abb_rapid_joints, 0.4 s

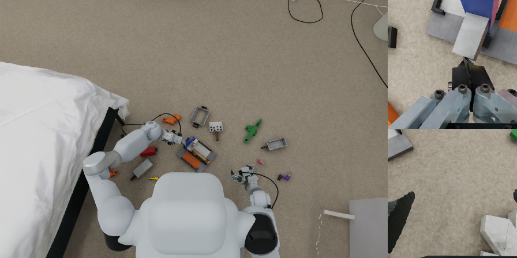R joints -96 71 36 99 7 -13 -18, 309 -282 90, 69 20 -70, 28 -96 0, 100. L joints 13 -58 51 -65 3 -4 41, 477 71 71, 8 -49 -87, -92 30 -26, 0. Camera 43 -14 1495, 34 0 -94, 1 -100 0
T_ROB_R: MoveAbsJ [-96.1,70.6,35.9,99.1,6.7,-13.5,-17.6], vmax, fine, tool0;
T_ROB_R: g_MoveTo 99.8;
T_ROB_L: MoveAbsJ [12.6,-57.8,50.7,-64.5,3.3,-3.9,41.5], vmax, fine, tool0;
T_ROB_L: g_MoveTo 0.0;

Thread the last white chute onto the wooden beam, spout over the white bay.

T_ROB_R: MoveAbsJ [-99.6,70.4,39.5,98.4,11.0,-11.7,-15.5], vmax, fine, tool0;
T_ROB_R: g_MoveTo 100.9;
T_ROB_L: g_MoveTo 0.5;
